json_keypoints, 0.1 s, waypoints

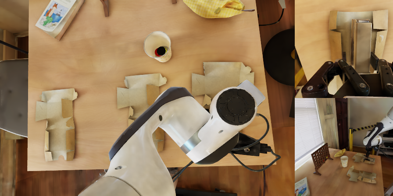R 499 -247 39, 0 0 -100, 4 100 0, 52. Camera 459 -200 848, 12 24 -96, 2 -97 -24
{"arm": {"points": [499.7, -247.4, 158.6, 497.9, -283.2, 38.5, 500.8, -211.0, 38.7]}}

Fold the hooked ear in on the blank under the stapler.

{"arm": {"points": [498.5, -248.7, 185.8, 497.2, -284.2, 65.6, 500.0, -212.5, 65.9]}}
